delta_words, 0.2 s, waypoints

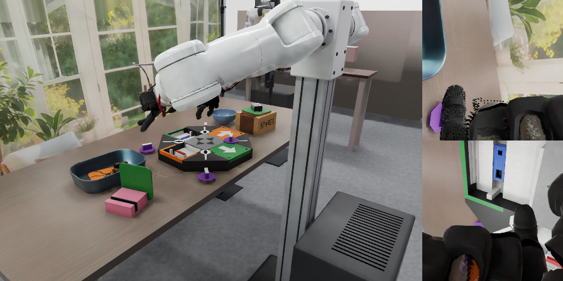R -29 410 1273, 9 98 15, 97 -13 23, 22, tips -6 -139 193, 4 -155 186, 0 -131 118, 8 -123 102, 20 -127 101. L -246 348 1010, -67 69 -25, -29 6 95, 60, tips -51 124 192, -31 192 192, -19 132 96, -3 134 89, 8 132 78. Camera 550, 0 38 92, 100 0 0

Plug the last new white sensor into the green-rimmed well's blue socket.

R right 16 up 1 away 28 tipaway 1 cw 4 open 3t501500500i500501499r500500500l500500500 L right 0 tipaway 0 open 2t501500500i500500500m500500500
